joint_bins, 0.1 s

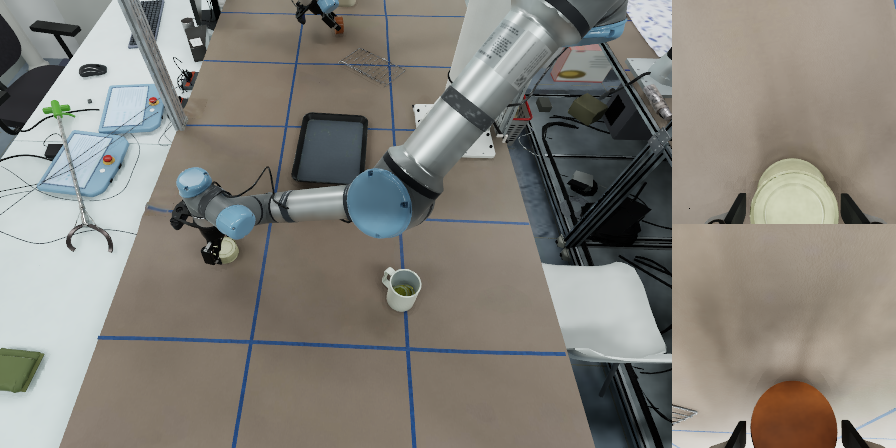R joints 61 -69 71 -126 134 -14, 425 -646 41, -70 -13 -71, 18 -98 0, 88. L joints -64 -129 -43 -125 -130 -24, 719 539 18, 0 -1 -100, -22 -98 1, 88. Camera 374 1111 1008, 2 -56 -83, -100 -3 0

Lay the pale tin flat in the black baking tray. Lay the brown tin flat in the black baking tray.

128 128 128 128 128 128 255 128 128 128 128 128 128 255
